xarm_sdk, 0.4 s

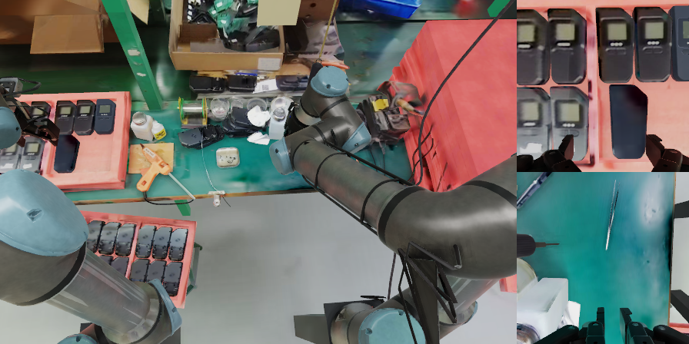R 531 -167 106, 0 22 -98, -100 8 2, 20. L 537 503 165, 0 0 -100, -2 -100 0, 79. Camera 69 -2 1035, 37 -8 -92, -8 -100 5
right.set_servo_cartesian([531.0, -166.6, 105.9, 179.0, 12.5, -94.6])
right.set_gripper_position(191)
left.set_servo_cartesian([537.0, 503.4, 165.5, -180.0, -0.2, -1.2])
left.set_gripper_position(771)

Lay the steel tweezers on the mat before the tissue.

right.set_servo_cartesian([512.1, -270.3, 53.7, 188.2, 0.1, -101.7])
right.set_gripper_position(192)
left.set_servo_cartesian([536.9, 503.3, 165.4, -180.0, -0.2, -1.2])
left.set_gripper_position(776)
